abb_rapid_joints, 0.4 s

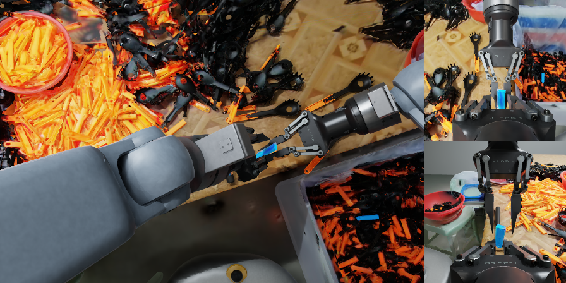R joints 9 60 -67 49 56 23 -75, 493 -22 100, -31 82 -48, 94 35 0, 13. L joints -56 -68 120 -99 -102 -1 10, 498 -25 139, 22 -60 -77, -94 -34 0, 28. Camera 407 82 736, 17 0 -99, 1 -100 0
T_ROB_R: MoveAbsJ [8.7,60.4,-66.5,49.5,56.2,22.9,-75.3], vmax, fine, tool0;
T_ROB_R: g_MoveTo 12.7;
T_ROB_L: MoveAbsJ [-55.6,-68.0,120.0,-99.3,-102.0,-0.5,10.4], vmax, fine, tool0;
T_ROB_L: g_MoveTo 28.3;

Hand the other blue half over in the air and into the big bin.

T_ROB_R: MoveAbsJ [11.3,56.1,-68.0,52.4,53.5,21.1,-75.5], vmax, fine, tool0;
T_ROB_R: g_MoveTo 0.0;
T_ROB_L: MoveAbsJ [-59.3,-64.6,121.8,-102.2,-100.6,-0.3,12.1], vmax, fine, tool0;
T_ROB_L: g_MoveTo 30.4;
